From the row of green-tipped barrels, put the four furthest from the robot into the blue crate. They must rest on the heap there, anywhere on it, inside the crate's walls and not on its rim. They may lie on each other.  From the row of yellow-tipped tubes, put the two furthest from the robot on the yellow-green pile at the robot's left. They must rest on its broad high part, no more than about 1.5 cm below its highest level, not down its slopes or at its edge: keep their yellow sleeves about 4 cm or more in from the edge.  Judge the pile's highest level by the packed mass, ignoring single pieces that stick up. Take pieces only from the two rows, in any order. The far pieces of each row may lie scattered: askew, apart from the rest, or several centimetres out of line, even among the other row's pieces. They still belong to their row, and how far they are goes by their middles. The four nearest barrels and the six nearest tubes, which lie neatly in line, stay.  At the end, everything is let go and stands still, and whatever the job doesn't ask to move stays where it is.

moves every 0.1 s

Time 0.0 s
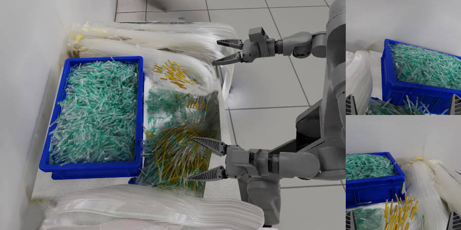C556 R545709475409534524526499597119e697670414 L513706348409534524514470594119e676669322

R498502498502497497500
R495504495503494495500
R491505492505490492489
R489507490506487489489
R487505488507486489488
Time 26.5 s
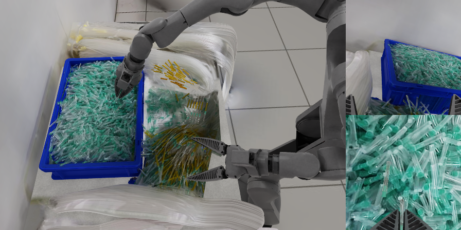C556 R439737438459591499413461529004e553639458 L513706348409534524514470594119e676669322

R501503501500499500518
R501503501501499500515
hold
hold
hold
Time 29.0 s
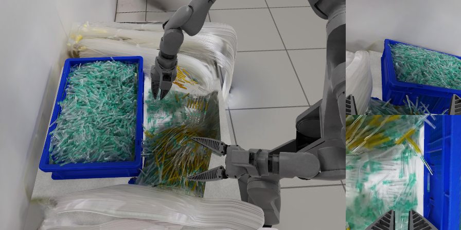C556 R484736434482598497402482496017e561615479 L513706348409534524514470594119e676669322

R533514497501493494500e504506509
R534518498501494494500
R535518498501493494500
R535517497501492494500
R534516497502493494500
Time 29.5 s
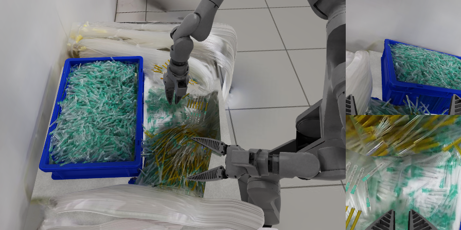C556 R500745433492600498402492483017e563617481 L513706348409534524514470594119e676669322

R531517496502494495500
R527518497501494496500e500510503
R523516498501495496500e500511503
R520512498501497496500
R512507498
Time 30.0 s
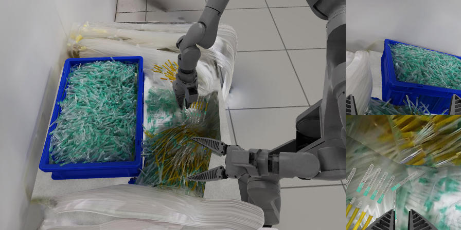C556 R512752431498600500403498475017e562620481 L513706348409534524514470594119e676669322

R507508500
R504510501
R503510501500499499500
R502508501
R502507500
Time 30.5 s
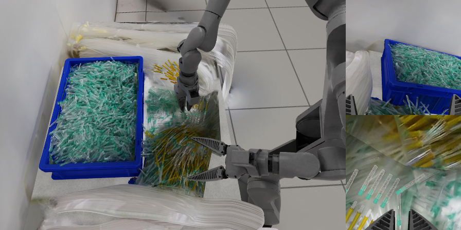C556 R513757431499600500404499474017e562622481 L513706348409534524514470594119e676669322

R502506500
R501506500
R501506500
R501505499
R501502499
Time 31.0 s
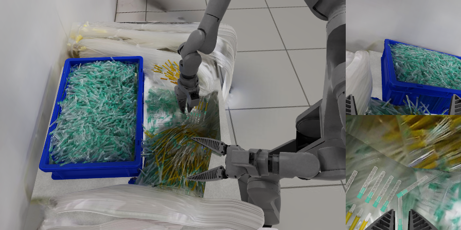C556 R514759431500600500404500474017e561624481 L513706348409534524514470594119e676669322

hold
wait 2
R501503502
R501506502
R502506502
R501506502
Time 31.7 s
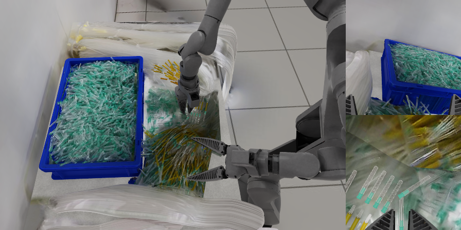C556 R514761431500600500404499474017e561625481 L513706348409534524514470594119e676669322

R500506501
R500505500
R500504500
R500504500
R500503500
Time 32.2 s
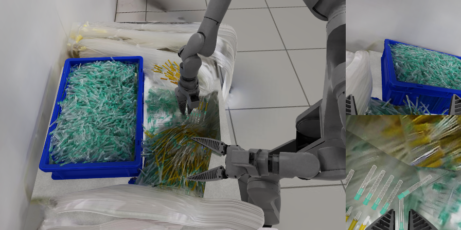C556 R514763432500600500404500474017e561627481 L513706348409534524514470594119e676669322

hold
hold
hold
R500500500500500500483
R500500500500500500483
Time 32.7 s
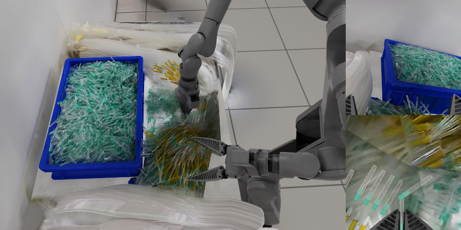C556 R514764432500600500404500474004e561627481 L513706348409534524514470594119e676669322

hold
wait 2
R500493500
R500486500
R496470499
R492458498
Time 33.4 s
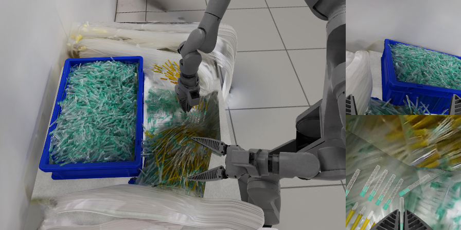C556 R514756432500600500404500473004e562623481 L513706348409534524514470594119e676669322

R492471500
R496489500
R501497499
R501498499
R501498499
hold
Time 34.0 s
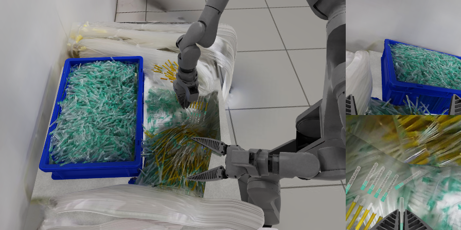C556 R512751432500600500404500474004e562619482 L513706348409534524514470594119e676669322

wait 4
R489494498499503502496
R478488497499505504496
R469484499499507506496
R466483498498508507496
R465483499498508507496
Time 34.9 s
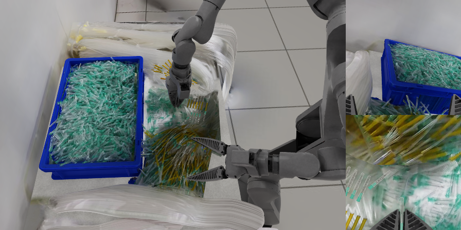C556 R500744429491600497402491483004e562618481 L513706348409534524514470594119e676669322

R479490501499505504496
R479490501499505504496
R471485499499508506496
R466483499499509507496e498507499
R480491500499505504496e499508500
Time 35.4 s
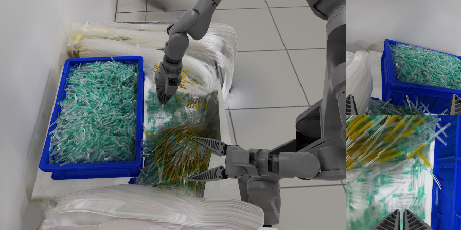C556 R487736427482598495402482495004e561619480 L513706348409534524514470594119e676669322

R482495504499505504496
R472490501499507506496
R467487499499508506496
R481494500499505503496
R479497499499505503496
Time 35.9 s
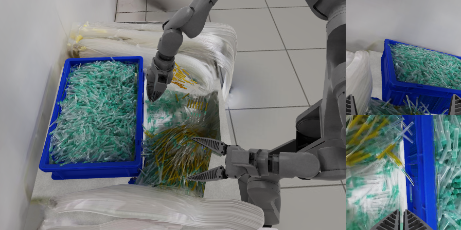C556 R476732427474596495403474504004e560620478 L513706348409534524514470594119e676669322

R470495498499506505496
R465495497499507506496
R480499498499505503496e496514493
R480503498499504503496e495517491
R471505500499506504496
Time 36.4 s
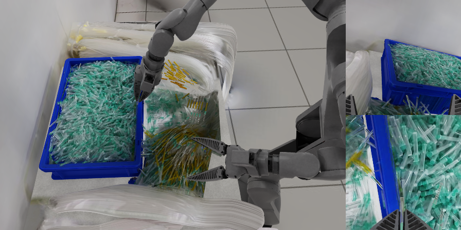C556 R460729425465594495407466515004e557626473 L513706348409534524514470594119e676669322

R466504499499506505496
R479504499500504503496
R485511498500502502496
R484515499
R485516499500502501496
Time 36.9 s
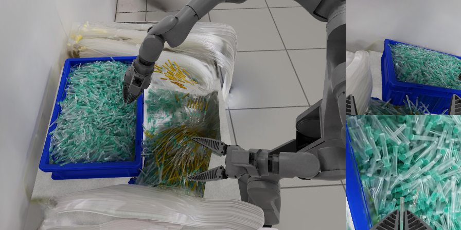C556 R449732425461592496410462521004e555633466 L513706348409534524514470594119e676669322

R489514499
R491512498500501501496
R493509498
R496509500
R498508500
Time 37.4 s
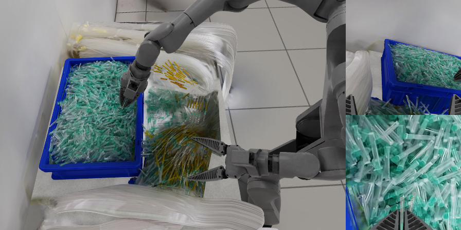C556 R446736424460591496411462523004e554638461 L513706348409534524514470594119e676669322

R499508501
R500508501
R500509502
R499508502
R499506502
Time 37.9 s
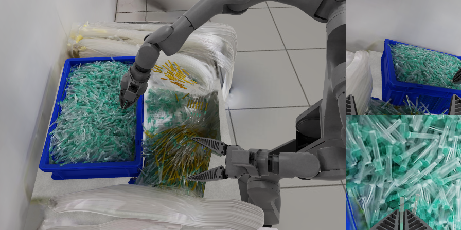C556 R446739424460591496411462523004e554640460 L513706348409534524514470594119e676669322

R499504502501500501518
R499503502501500501518
R500503503501500500515
R500502503
R500502503
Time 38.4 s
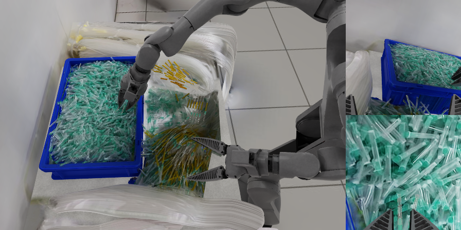C556 R445739424459591496411461523021e554640460 L513706348409534524514470594119e676669322

R501502502
hold
hold
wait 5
R503487500
R506475500
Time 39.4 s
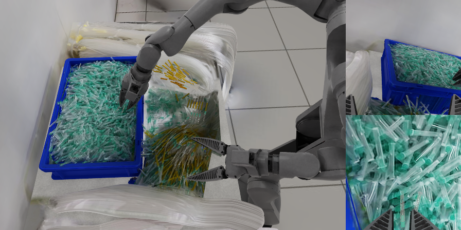C556 R447737424460591497410461522021e554639462 L513706348409534524514470594119e676669322

R516472499499503498500
R526477499499506496500
R529481499499507495500
R531490498499507494500
R533498498499507494500
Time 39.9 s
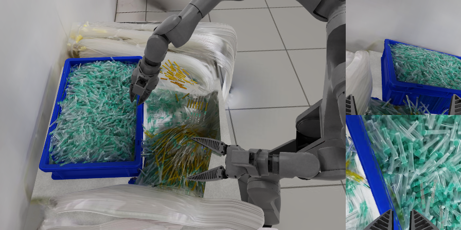C556 R461730424467595499410469532021e555631466 L513706348409534524514470594119e676669322

R535502497499508493500e502503506
R523500498499505495500e501504504
R526508500499505495496
R531510497499506495500
R537513497499507493500
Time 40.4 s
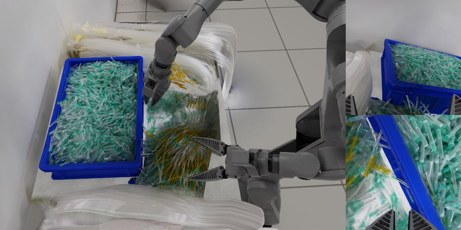C556 R476733423476597501412478542017e555633468 L513706348409534524514470594119e676669322

R525509498499505495500
R524511498499505495500
R530515496498506494500e501501502
R535518497498507493500e501502503
R517507497499504497500
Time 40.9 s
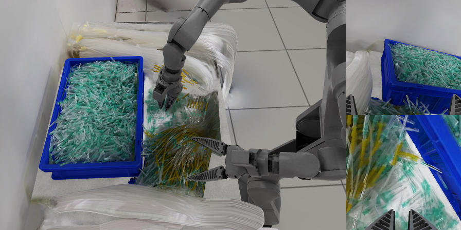C556 R489740422486599501415487551017e556636469 L513706348409534524514470594119e676669322

R520510497499504496500
R529515495499506495500
R535519497499507494500e502506503
R525514499499504495500e500495503
R513508497499504497500
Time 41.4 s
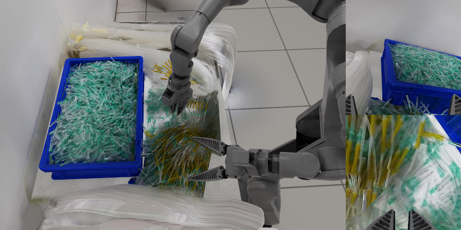C556 R502747422493600502419494558017e557639470 L513706348409534524514470594119e676669322

R518512494499505497500
R522516496499504496500
R520513497499503496500e500494503
R513508497499503497500e499486501
R498502494
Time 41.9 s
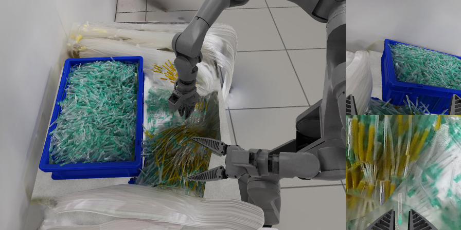C556 R511754421500600501423499564017e557639471 L513706348409534524514470594119e676669322

R498506496
R501508496
R502508497e498490497
R500507497e497486496
R495500493
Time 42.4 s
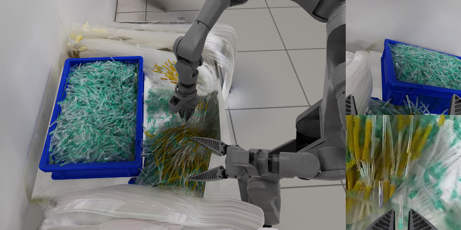C556 R512758422500600501423499564017e557637470 L513706348409534524514470594119e676669322

R498501495
R500503496499501499500
R501504496
R500503498e499494498
R500501498e499492499
